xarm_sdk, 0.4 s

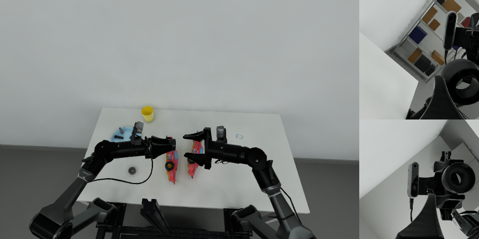R 169 -50 428, 25 92 -29, -61 -9 -79, 62. L 182 22 406, 18 -98 -6, -75 -17 64, 45. Camera -134 -39 1023, 57 3 -82, 5 -100 -1
right.set_servo_cartesian([169.5, -50.0, 428.2, -110.5, 32.6, -26.5])
right.set_gripper_position(531)
left.set_servo_cartesian([181.6, 22.0, 405.5, 95.1, -49.8, 6.5])
left.set_gripper_position(382)

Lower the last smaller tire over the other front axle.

right.set_servo_cartesian([165.6, -38.5, 434.1, -106.0, 35.9, -26.1])
right.set_gripper_position(540)
left.set_servo_cartesian([171.9, 19.7, 428.0, 89.2, -51.6, 9.7])
left.set_gripper_position(287)
